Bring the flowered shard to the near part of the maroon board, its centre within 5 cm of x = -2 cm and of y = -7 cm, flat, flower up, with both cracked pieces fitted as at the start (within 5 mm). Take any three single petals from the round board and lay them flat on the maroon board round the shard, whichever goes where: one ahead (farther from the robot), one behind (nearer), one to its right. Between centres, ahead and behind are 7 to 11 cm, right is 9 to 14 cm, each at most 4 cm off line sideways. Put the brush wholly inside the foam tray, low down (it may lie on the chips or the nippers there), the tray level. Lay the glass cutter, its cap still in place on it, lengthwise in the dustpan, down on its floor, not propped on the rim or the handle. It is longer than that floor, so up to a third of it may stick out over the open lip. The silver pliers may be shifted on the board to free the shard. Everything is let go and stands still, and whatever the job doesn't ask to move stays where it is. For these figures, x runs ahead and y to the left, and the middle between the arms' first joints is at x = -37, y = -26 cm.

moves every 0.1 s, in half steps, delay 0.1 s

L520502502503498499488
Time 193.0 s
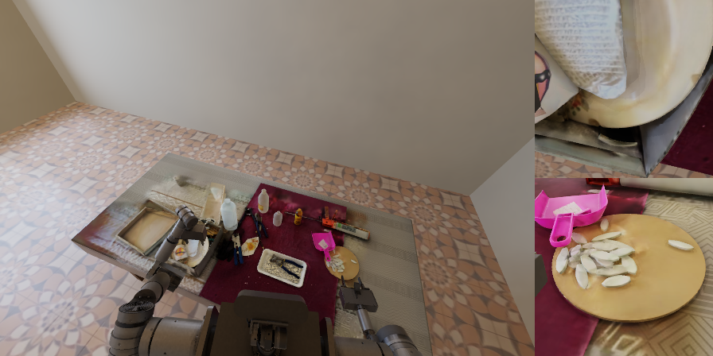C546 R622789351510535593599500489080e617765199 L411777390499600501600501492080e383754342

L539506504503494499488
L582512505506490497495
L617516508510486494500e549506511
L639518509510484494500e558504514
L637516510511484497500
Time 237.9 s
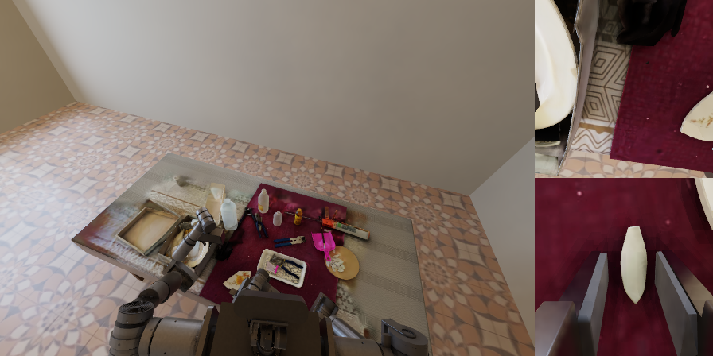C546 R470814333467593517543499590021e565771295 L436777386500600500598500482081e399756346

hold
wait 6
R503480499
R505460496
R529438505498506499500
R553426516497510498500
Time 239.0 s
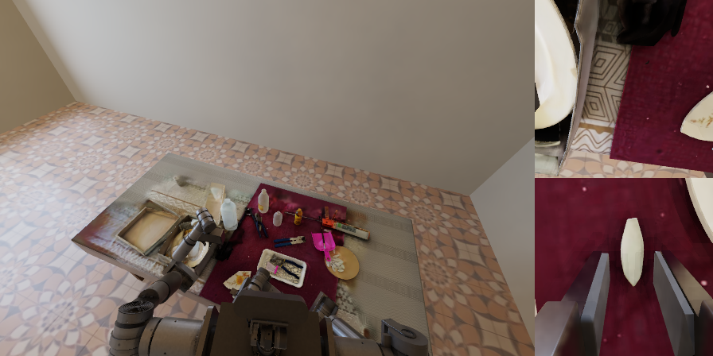C546 R472810332468593516544499590020e566771296 L436777386500600500598500482081e399756346

R589450538496520500500e551500545
R618480555495528497500e577510543
R639498567494530494500
R637498563493530496500
R637498563491532495500
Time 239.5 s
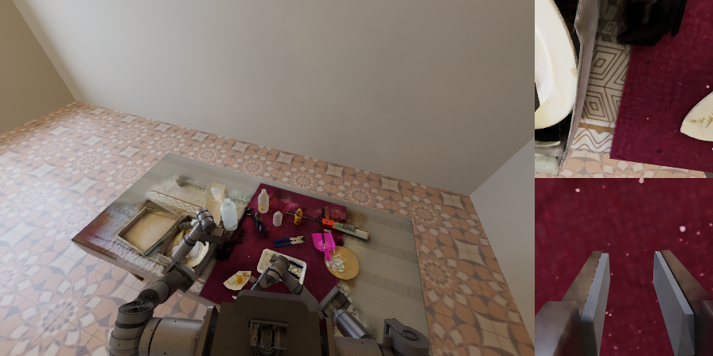C546 R499801343474595516561503579020e578771304 L436777386500600500598500482081e399756346

R637498563492532493500
R638496561492532493500
R638496561493532496500
R636496560493532496500
R639496560491532495500
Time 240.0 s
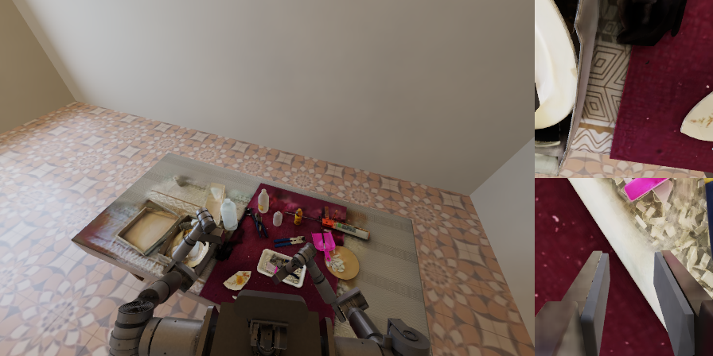C546 R534800358483597515581505558020e597772308 L436777386500600500598500482081e399756346

R638494561491532495500
R638494561492532493500
R637496559492532493500
R637494559491532495500
R637494559491532495500
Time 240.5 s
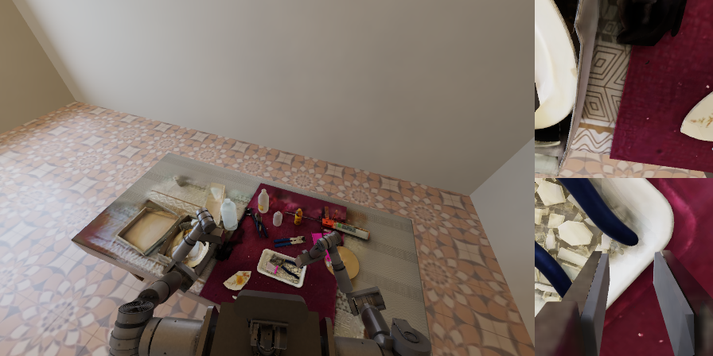C546 R568799373491599511594505533020e613768313 L436777386500600500598500482081e399756346

R639494560493530496500
R639492560493530496500
R640492558492532493500
R637492559492532493500
R635490558491532495500
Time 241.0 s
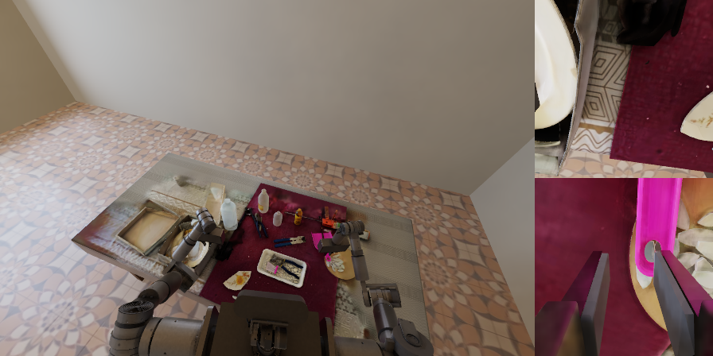C546 R604798387498600504600502505020e627760319 L436777386500600500598500482081e399756346

R598512546495524497500
R563532535497516498500
R522546514497508498500
R495544504e479516493
R493526501e482514495
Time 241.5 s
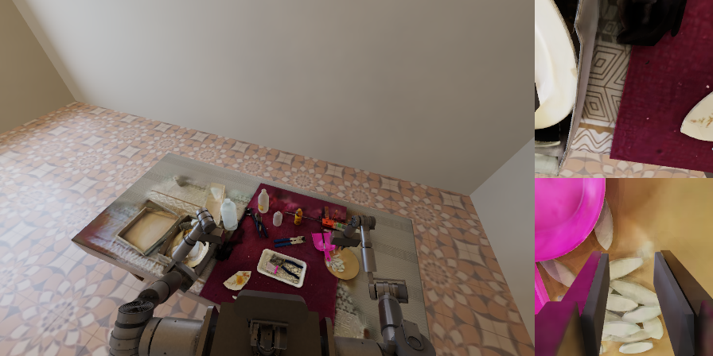C546 R622804397502600501599498488020e633755323 L436777386500600500598500482081e399756346

R492510498
hold
hold
R497484498509500500500
R494466494517500498500
R491438488534500496500
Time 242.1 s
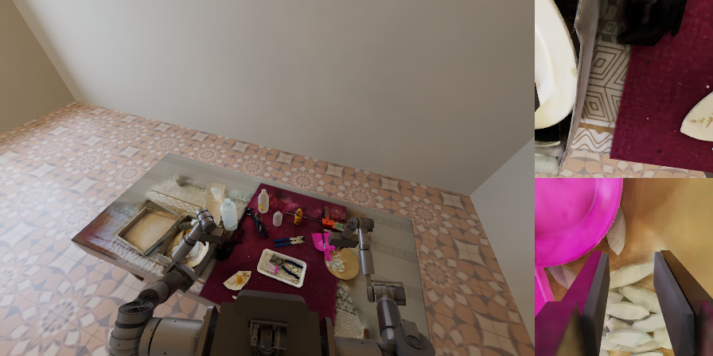C546 R620803397501600505599499489020e631757321 L436777386500600500598500482081e399756346

R486414485547500494500
R493434484537500496500
R495458488524500498500
R499480493512502500500
R500496496
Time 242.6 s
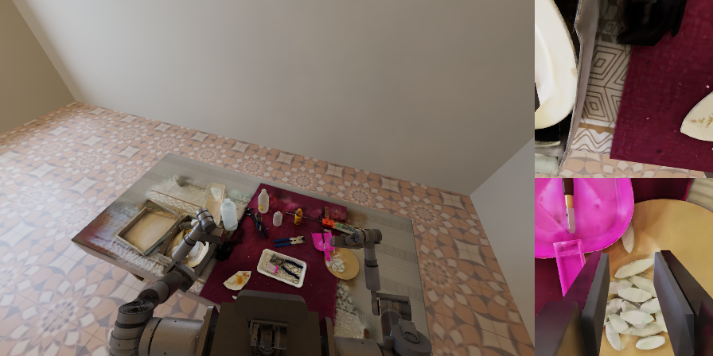C546 R617787394504594534599500489020e635764310 L436777386500600500598500482081e399756346

hold
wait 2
R503510504494498499500
R504522505487498499500
R510544510473496503500
R513562514461496504500
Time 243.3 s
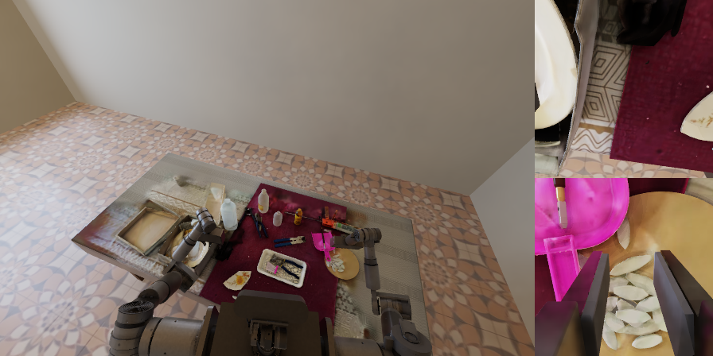C546 R619791394504596527599499489020e635763312 L436777386500600500598500482081e399756346

R512564516461496504500
R507560516466496504500
R499548511480498503500
R490534506
R493520501
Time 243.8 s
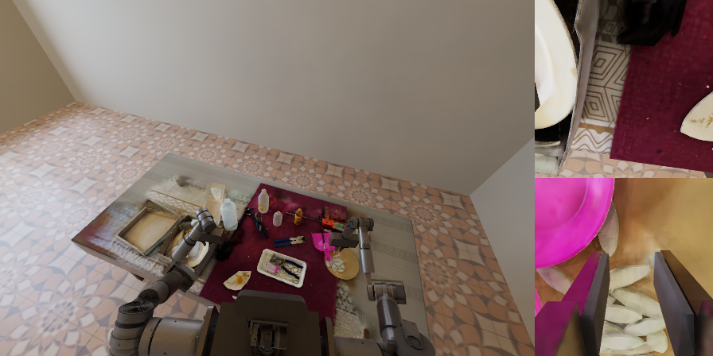C546 R621807397501600501600499492020e631756322 L436777386500600500598500482081e399756346

R497506498
hold
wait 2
R497482498510500499500
R496464495519500499500
R494432490533500498500
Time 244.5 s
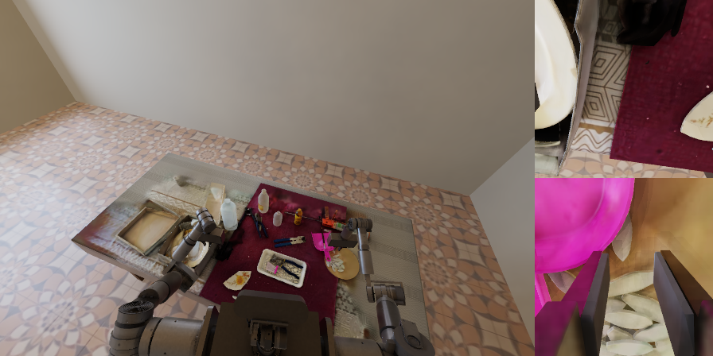C546 R619804397501600508600499493020e632758319 L436777386500600500598500482081e399756346

R493404487546500496500
R496422486539500496500
R498450487524500498500
R499478493510500499500
R502494497
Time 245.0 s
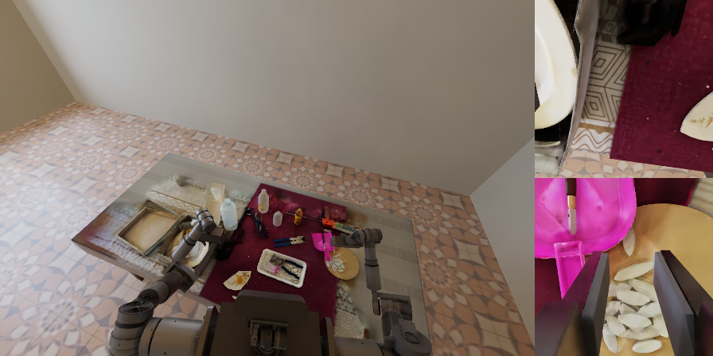C546 R617787395503594534600499493020e636764311 L436777386500600500598500482081e399756346

hold
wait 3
R502512501496500500500
R505522503488500500500
R509544508473500503500
R514562512461500504500
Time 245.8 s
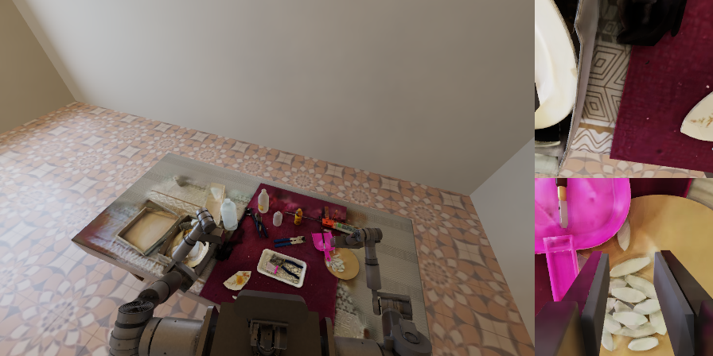C546 R619792395503596527600499492020e636763312 L436777386500600500598500482081e399756346

R510562515461500504500
R507558513464500503500
R497546510481500501500
R489534508
R493520501
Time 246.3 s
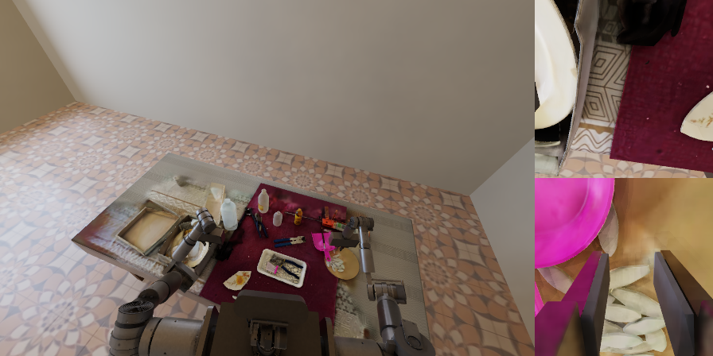C546 R621806397501600501600499492020e631755323 L436777386500600500598500482081e399756346

R497508498
hold
hold
R497480496507500499500
R497462494517500498500
R494430490535500499500
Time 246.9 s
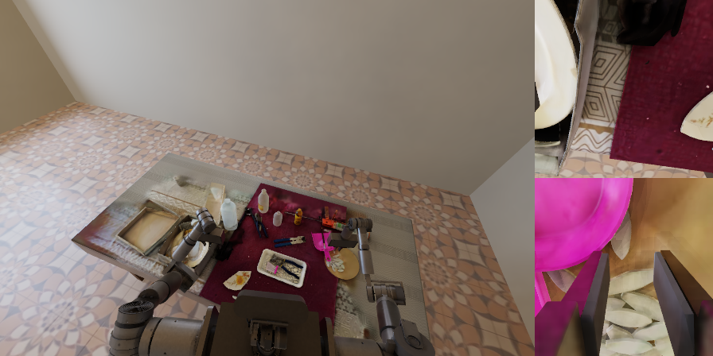C546 R619805397501600505600499493020e631757321 L436777386500600500598500482081e399756346

R493402484548500497500
R498422483537500496500
R498450487524498498500
R498476495512500500500
R502494497
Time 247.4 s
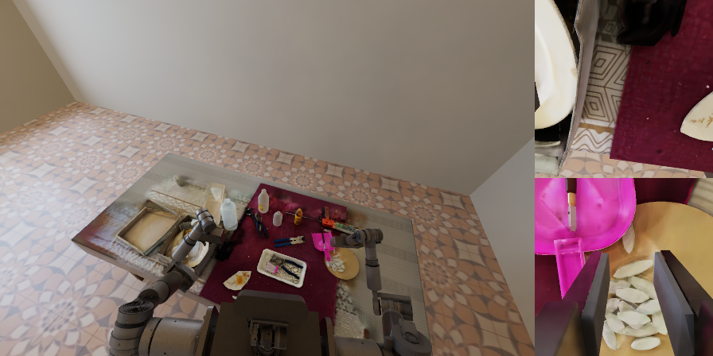C546 R618787395503594534600499493020e637764310 L436777386500600500598500482081e399756346

hold
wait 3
R503512504494500499500
R504522505488500500500
R509544508473500503500
R514564512461500504500
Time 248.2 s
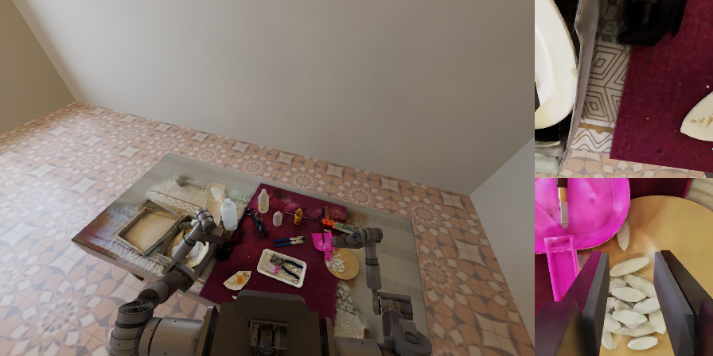C546 R620793395502597524600499492020e636762313 L436777386500600500598500482081e399756346

R510562515461500504500
R507560513464500503500
R499546511481500501500
R489534508
R491520500
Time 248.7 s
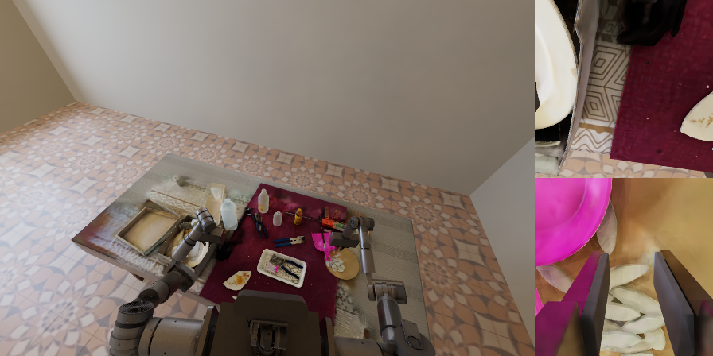C546 R621806397501600501600499492020e632755322 L436777386500600500598500482081e399756346

R497508498
hold
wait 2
R497482496507500499500
R496462495517500498500
R494430490533500498500
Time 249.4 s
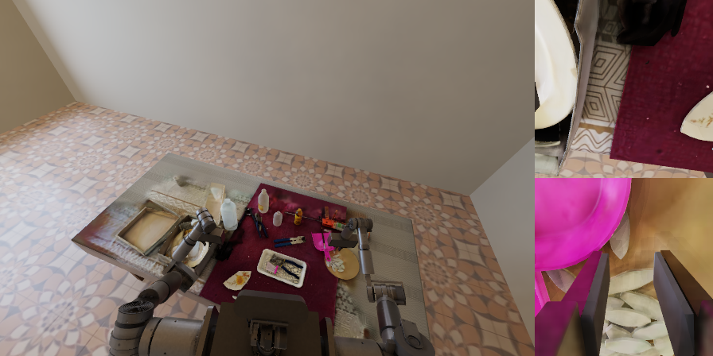C546 R620805397501600505600499493020e632757320 L436777386500600500598500482081e399756346

R493402484548500497500
R497422485539500496500
R498450487524500498500
R499478493512500500500
R501496498
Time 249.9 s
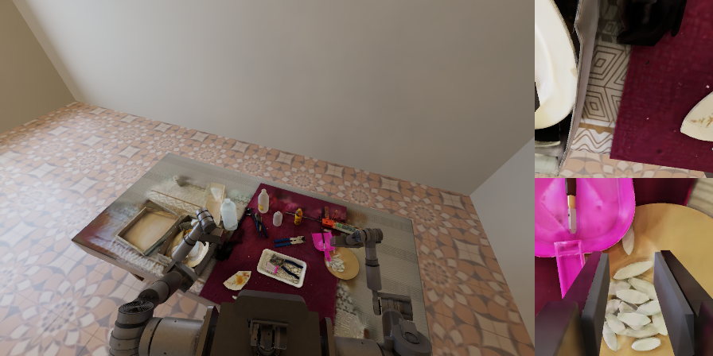C546 R618787395503594534600500493020e637764311 L436777386500600500598500482081e399756346

hold
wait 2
R502510501494500499500
R505522503487500499500
R509544509474500501500
R511562513461500504500
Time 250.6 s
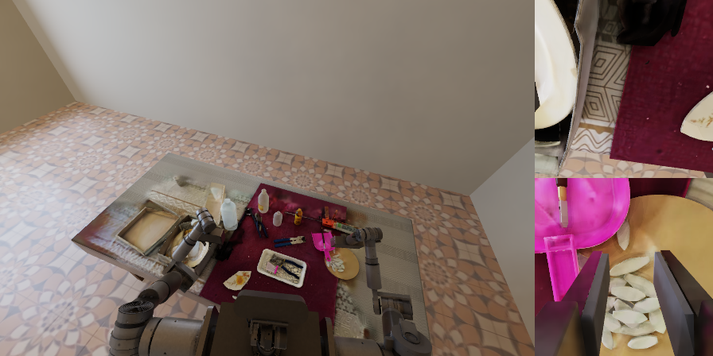C546 R619791395503596527600499492020e636762312 L436776386500600500598500482081e399756346

R510564515461500504500
R507560516466500504500
R497548510480500503500
R488534505
R492518502
